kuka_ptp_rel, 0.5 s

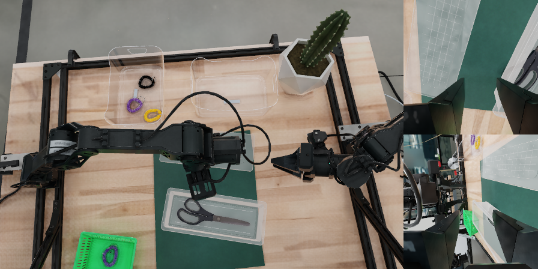R joints 33 51 15 10 42 108, -46 -183 165, 20 93 -32, -6 -31 -95, 38. L joints -3 128 118 -78 0 -13, -29 21 129, 0 -4 -100, -99 -16 1, 34. Camera -197 16 966, 29 -2 -96, -9 -100 -1

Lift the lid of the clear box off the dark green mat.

R: PTP_REL {A1 -1.42, A2 -1.41, A3 -4.02, A4 8.11, A5 -0.61, A6 -3.83}
R: GRIP(38.2)
L: PTP_REL {A1 3.21, A2 6.36, A3 11.40, A4 -4.52, A5 0.84, A6 18.92}
L: GRIP(34.3)
